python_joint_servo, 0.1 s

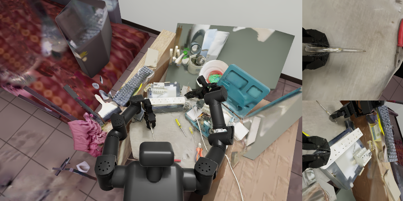R joints -60 -34 29 -67 -2 51 81, 619 -232 219, 23 67 -71, 83 -51 -21, 0. L joints -69 6 -84 -30 -4 -49 -86, 427 28 15, -38 -12 -92, -30 96 0, 13. Camera -94 6 1384, 49 2 -87, 3 -100 0
right.servo_j([-1.052, -0.586, 0.508, -1.165, -0.034, 0.888, 1.419])
right.gripper.move(0.000)
left.servo_j([-1.203, 0.100, -1.458, -0.532, -0.070, -0.857, -1.503])
left.gripper.move(0.013)

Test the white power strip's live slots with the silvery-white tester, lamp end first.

left.servo_j([-1.205, 0.103, -1.459, -0.536, -0.072, -0.849, -1.504])
left.gripper.move(0.000)
